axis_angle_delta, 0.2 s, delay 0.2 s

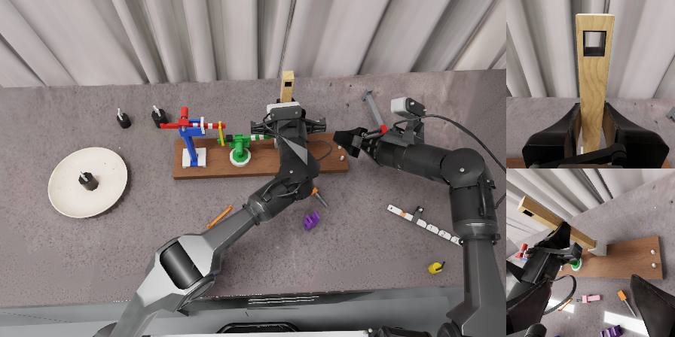R 373 -206 229, 62 54 -57, 13 -79 -61, 90. L 493 -77 190, 96 1 -27, 2 -100 1, 22. Camera 2 9 852, 45 -1 -89, -3 -100 0

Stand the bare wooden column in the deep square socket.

right rotation: 0.32 0.42 0.85 0.1; gripper: 9.0
left position: -0.1 -0.1 -1.5; rotation: 0.79 -0.57 0.22 0.4; gripper: 0.0
